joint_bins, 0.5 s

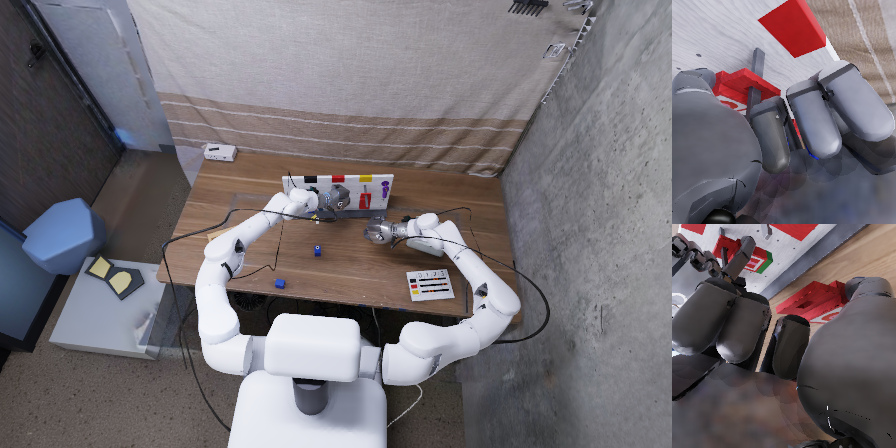R joints 6 -63 -72 -101 -119 29 -37, 596 -170 163, 71 7 -70, 11 -99 1, 42, tips -25 -138 238, -22 -186 238, -4 -138 138, 19 -142 130, 32 -145 124. L joints -9 27 75 -70 114 -26 17, 738 -7 165, 86 9 -50, 11 -99 0, 42, tips -51 142 230, -50 193 231, -18 138 131, 4 142 127, 23 144 123. Camera -184 -41 1394, 54 2 -84, 7 -100 2

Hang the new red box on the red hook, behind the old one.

128 128 128 128 128 128 128 0 128 128 128 128 128 128 128 128 128 128 128 128 128 128 128 126 124 129 137 129 129 133 0 128 128 128 128 128 128 128 128 128 128 128 128 128 128 128
